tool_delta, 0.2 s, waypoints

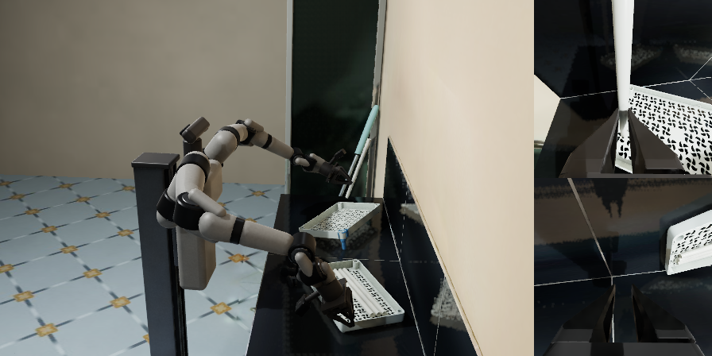R 212 801 1141, 52 85 1, 16 -11 98, 25. L 348 777 2081, 87 39 -31, -32 -5 -95, 13. Base. Camera 925, 0 34 94, 100 0 0

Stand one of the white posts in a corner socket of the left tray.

R500500500500500500499 L488478485508507493487 B500500500
